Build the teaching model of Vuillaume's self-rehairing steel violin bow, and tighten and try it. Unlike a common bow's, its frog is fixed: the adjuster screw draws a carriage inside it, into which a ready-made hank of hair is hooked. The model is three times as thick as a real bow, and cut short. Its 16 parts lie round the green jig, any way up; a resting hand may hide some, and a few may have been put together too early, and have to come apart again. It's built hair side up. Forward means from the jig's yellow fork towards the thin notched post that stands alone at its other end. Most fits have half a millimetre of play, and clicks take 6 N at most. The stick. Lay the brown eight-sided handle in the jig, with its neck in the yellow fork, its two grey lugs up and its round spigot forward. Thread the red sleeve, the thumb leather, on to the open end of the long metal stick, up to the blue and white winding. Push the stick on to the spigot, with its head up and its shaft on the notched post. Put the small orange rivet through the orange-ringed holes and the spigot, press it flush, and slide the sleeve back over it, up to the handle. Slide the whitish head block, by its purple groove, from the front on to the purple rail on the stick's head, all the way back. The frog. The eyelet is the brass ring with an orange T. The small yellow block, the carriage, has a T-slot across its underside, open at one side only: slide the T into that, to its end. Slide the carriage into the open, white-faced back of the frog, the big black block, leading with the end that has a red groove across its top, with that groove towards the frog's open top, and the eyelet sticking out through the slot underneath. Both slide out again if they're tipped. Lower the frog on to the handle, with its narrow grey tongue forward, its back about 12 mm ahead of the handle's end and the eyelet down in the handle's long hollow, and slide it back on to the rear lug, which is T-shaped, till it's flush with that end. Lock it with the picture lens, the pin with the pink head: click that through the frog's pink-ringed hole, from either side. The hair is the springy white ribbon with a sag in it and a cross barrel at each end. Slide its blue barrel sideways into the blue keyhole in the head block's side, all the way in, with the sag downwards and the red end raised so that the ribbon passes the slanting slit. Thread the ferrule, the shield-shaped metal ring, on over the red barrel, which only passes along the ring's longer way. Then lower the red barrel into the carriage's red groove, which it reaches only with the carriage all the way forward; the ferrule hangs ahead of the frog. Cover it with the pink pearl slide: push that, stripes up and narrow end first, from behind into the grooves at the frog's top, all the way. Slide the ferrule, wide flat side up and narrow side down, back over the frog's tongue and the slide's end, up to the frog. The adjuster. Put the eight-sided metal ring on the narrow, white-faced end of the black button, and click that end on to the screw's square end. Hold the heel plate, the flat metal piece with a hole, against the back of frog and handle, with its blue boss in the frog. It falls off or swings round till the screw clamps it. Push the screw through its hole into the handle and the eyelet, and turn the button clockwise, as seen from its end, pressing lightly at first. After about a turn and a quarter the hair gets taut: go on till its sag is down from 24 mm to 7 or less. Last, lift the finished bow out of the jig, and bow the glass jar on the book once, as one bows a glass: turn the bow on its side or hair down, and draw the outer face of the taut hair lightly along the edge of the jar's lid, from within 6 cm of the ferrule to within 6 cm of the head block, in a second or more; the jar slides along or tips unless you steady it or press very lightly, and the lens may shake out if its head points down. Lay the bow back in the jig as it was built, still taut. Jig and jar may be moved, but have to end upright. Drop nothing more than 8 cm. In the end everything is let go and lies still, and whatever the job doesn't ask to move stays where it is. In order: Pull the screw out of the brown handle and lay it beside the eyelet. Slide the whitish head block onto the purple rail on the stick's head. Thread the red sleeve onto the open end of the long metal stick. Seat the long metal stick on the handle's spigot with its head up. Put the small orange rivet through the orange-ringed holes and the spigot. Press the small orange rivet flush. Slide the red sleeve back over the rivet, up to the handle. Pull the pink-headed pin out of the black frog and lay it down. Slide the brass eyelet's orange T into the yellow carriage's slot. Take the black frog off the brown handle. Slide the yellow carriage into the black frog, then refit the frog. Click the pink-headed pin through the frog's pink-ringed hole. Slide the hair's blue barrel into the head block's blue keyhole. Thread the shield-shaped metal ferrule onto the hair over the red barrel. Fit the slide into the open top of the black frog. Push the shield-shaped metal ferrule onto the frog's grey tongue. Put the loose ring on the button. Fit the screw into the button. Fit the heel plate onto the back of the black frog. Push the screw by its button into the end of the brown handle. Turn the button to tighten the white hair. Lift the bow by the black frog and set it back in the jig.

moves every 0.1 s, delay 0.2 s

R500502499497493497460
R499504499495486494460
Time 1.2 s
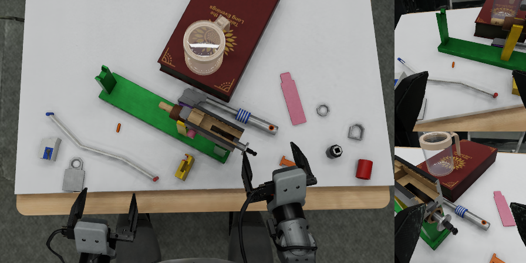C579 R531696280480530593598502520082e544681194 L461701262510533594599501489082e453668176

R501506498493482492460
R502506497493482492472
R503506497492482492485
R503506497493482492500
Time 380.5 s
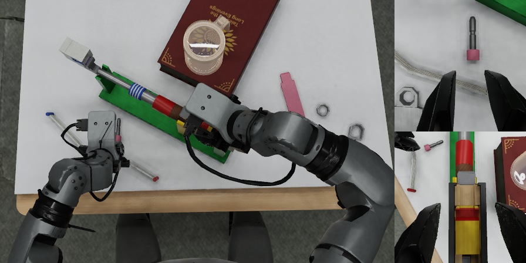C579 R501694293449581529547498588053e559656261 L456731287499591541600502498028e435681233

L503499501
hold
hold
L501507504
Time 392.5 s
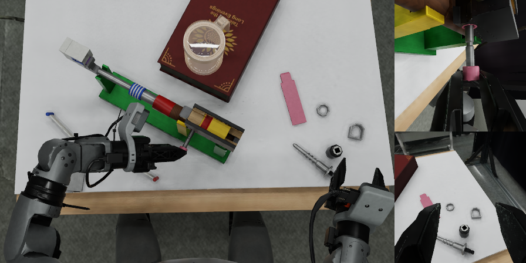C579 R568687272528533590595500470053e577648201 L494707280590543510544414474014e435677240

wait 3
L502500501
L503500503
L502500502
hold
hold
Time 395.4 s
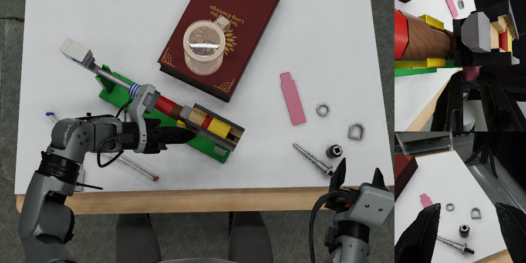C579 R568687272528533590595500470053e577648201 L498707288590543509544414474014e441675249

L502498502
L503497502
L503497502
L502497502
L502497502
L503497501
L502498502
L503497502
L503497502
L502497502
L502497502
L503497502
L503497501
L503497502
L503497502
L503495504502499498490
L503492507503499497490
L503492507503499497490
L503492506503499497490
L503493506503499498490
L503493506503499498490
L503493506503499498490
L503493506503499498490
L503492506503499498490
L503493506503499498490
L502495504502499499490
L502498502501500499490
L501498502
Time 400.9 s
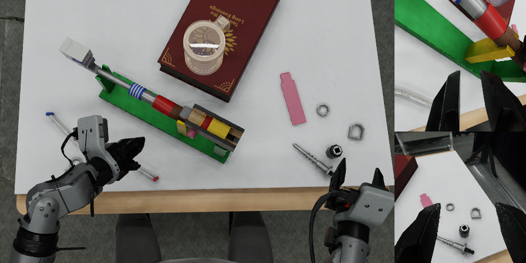C579 R568687272528533590595500470053e577648201 L470710287542567562584446502019e435684220

L467514501505477509500
L466515501504477509500
L465518500503477510500
L465519499501478510500
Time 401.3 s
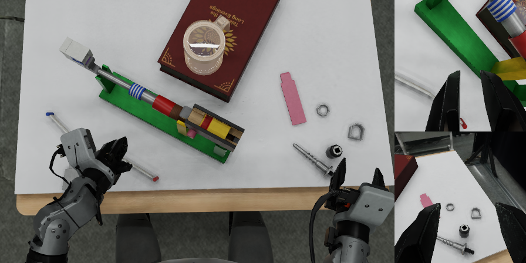C579 R568687272528533590595500470053e577648201 L460714287518565574584451522019e439686212

L465523498498478511500
L464525498497478511500
L466526498496480511500
L469524498496483510500
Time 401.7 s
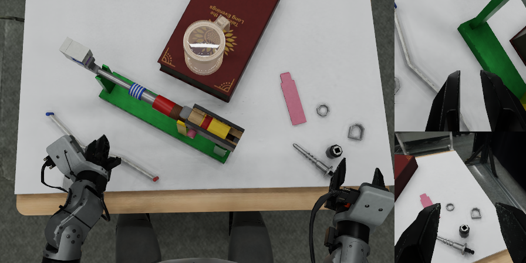C579 R568687272528533590595500470053e577648201 L450719288495565576581458541019e444688210

L475520498496487509500
L480517498496489508500
L484515498497492507500
L487513498497494506500
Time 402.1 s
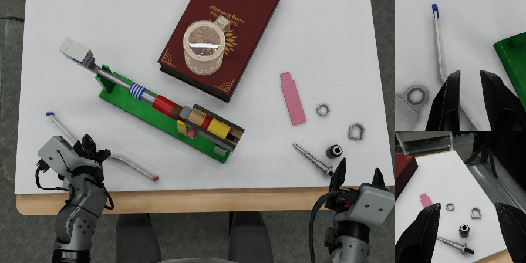C579 R568687272528533590595500470053e577648201 L440726290473565571573467559019e448690213

L489511497497495506500
L492509498497496505500
L492509497498496505500
L493509497498497505500
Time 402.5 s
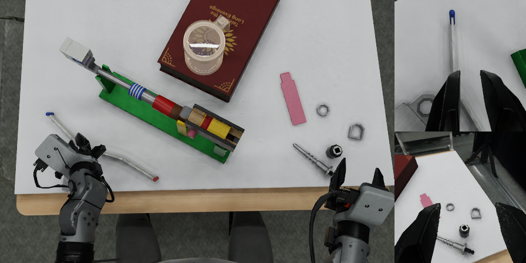C579 R568687272528533590595500470053e577648201 L436729291466565568571470564019e449691215

L493508497498497505500
L495506498498498504500
L497505497498499503500
L499504497498500503500
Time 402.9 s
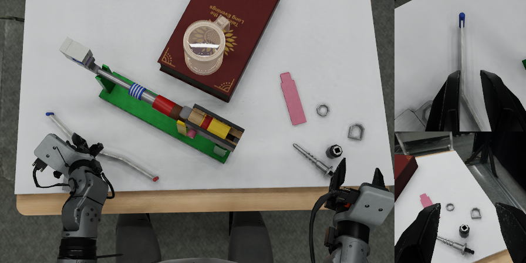C579 R568687272528533590595500470053e577648201 L433731291460565565568473568019e450691217

L500503497
L500502497
L500502497
L501502497
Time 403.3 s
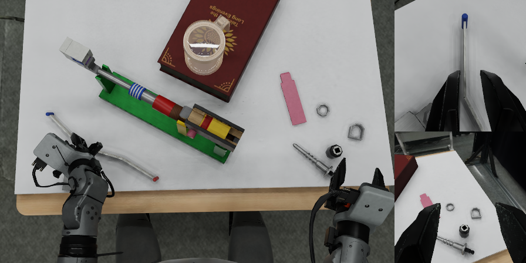C579 R568687272528533590595500470053e577648201 L433732291459565564568474569019e450692217

L501502497
L501502497
L501502497
L501502497
L501502497
L501501498
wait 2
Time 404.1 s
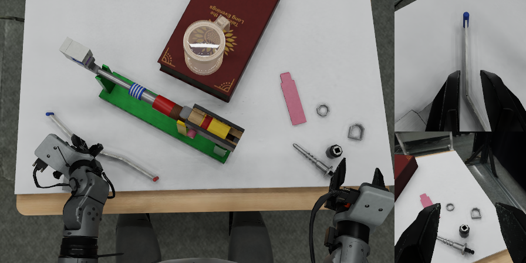C579 R568687272528533590595500470053e577648201 L433732290459565564569476569019e450692217

hold
L496505505
L492508509
L490511510
L489511507500500500500
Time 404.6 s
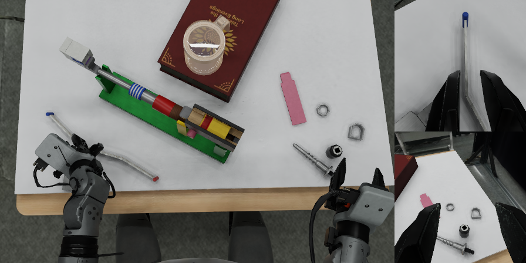C579 R568687272528533590595500470053e577648201 L433733292459565565569476568019e450691218

L491508505
L492506504
L493504504
L493504505
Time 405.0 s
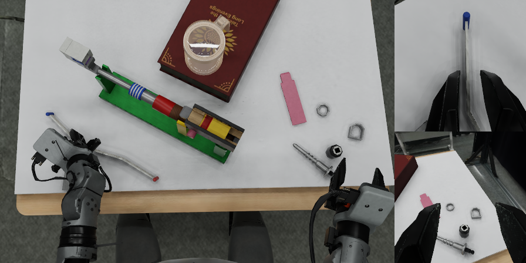C579 R568687272528533590595500470053e577648201 L431736294460565565569475568019e450691221

L493504505
L493504504
L494504503
L495502502
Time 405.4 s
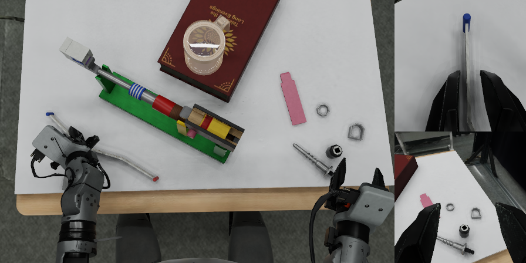C579 R568687272528533590595500470053e577648201 L429738296460565565569475568019e450691223

L496500502
L497499501500500500481
L497499501500500500481
L497499501500500500494
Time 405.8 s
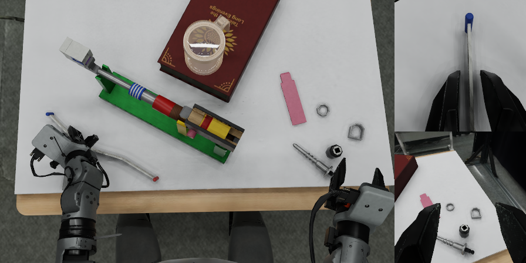C579 R568687272528533590595500470053e577648201 L429739296460565565569475568013e450691224

L498499501
L498499501
L498499501
L498499501
L498499501
L498499501
hold
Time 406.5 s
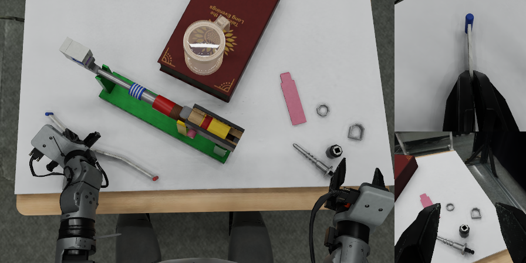C579 R568687272528533590595500470053e577648201 L428738296460565565569476568003e450691224

hold
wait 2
R490498506501493499500 L500488500
R480497512502485499500 L501475500
R472496516503480499500 L499472501498505506499
